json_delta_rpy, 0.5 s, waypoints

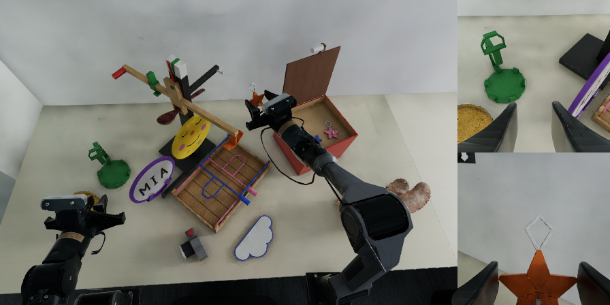R 511 -132 278, 89 45 -13, 45 -89 5, 60. L 226 296 270, 83 1 -56, 0 -100 -1, 24. Camera -3 4 895, 48 -5 -88, -7 -100 2

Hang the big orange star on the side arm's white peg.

{"right": {"position": {"x": 11.7, "y": 75.0, "z": 42.0}, "rotation": {"roll": 9.9, "pitch": -14.7, "yaw": 18.3}, "grip": 0.49}, "left": {"position": {"x": 0.0, "y": -0.1, "z": 0.1}}}
